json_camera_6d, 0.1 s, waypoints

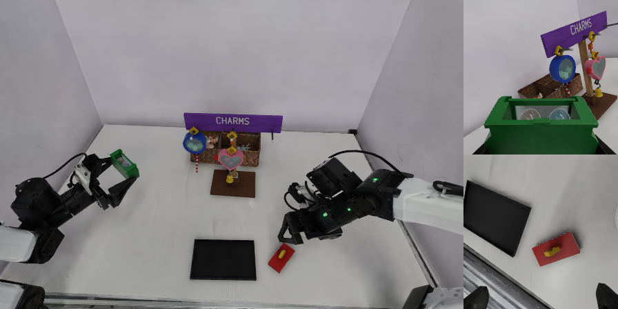R 158 195 637, -45 56 69, 86 5 51, 91. L -282 39 670, 65 -55 53, 74 63 -24, 74. Camera 691, 2 -74 -67
{"right": {"position": [0.158, 0.195, 0.637], "rotation": [-0.253, -0.824, 0.506, 0.856, 0.053, 0.514], "gripper": 0.091}, "left": {"position": [-0.282, 0.039, 0.670], "rotation": [0.199, -0.548, -0.813, 0.737, 0.630, -0.245], "gripper": 0.074}}

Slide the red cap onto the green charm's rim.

{"right": {"position": [0.155, 0.206, 0.642], "rotation": [-0.359, -0.889, 0.284, 0.795, -0.132, 0.592], "gripper": 0.091}, "left": {"position": [-0.328, 0.049, 0.668], "rotation": [0.190, -0.591, -0.784, 0.686, 0.651, -0.325], "gripper": 0.068}}
